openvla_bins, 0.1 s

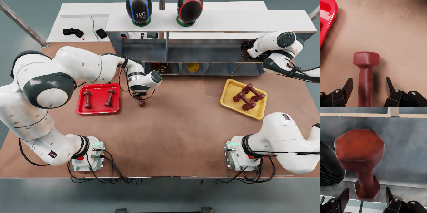R 641 -448 905, 12 -37 92, -99 2 13, 67. L -162 -91 982, -39 19 90, 82 -38 43, 62. Camera 935, -1 -35 -94

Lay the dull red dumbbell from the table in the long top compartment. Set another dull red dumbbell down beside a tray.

128 139 115 128 128 128 193 120 123 112 125 130 129 222
